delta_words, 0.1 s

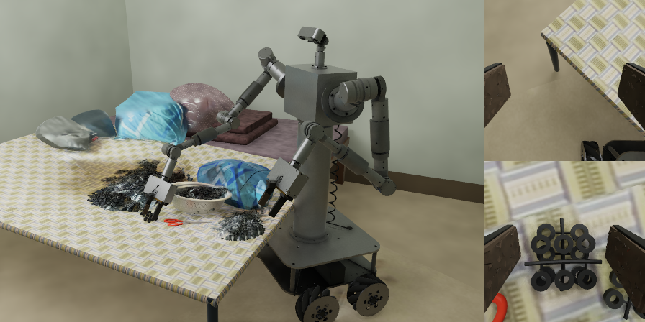R -406 864 1683, -38 85 -37, -74 -3 68, 62. L 86 632 1282, -53 82 -19, -35 -1 93, 78. Camera 902, 0 34 94, 100 0 0

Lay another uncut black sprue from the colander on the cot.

R right 0 tipaway 0 open 4 L right 0 tipaway 0
